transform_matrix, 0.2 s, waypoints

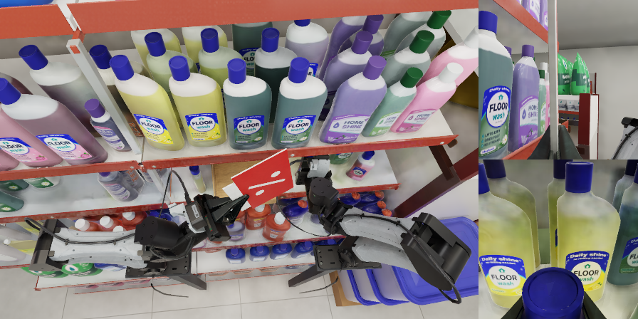R 293 -197 165, 99 -3 -13, -3 -100 2, 30. L 61 34 431, 35 -79 51, -92 -38 5, 3. Camera -136 41 959, 48 -1 -88, -3 -100 -1
right matrix: 0.129 -0.032 0.991 0.293 0.013 -0.999 -0.034 -0.197 0.992 0.017 -0.129 0.165; gripper: 0.030
left matrix: -0.148 -0.924 0.352 0.061 0.487 -0.378 -0.787 0.034 0.861 0.055 0.506 0.431; gripper: 0.003

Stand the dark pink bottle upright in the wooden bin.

right matrix: 0.127 -0.032 0.991 0.293 0.011 -0.999 -0.034 -0.197 0.992 0.015 -0.127 0.165; gripper: 0.000
left matrix: -0.041 -0.927 0.373 0.070 0.611 -0.319 -0.724 0.047 0.790 0.199 0.579 0.458; gripper: 0.000
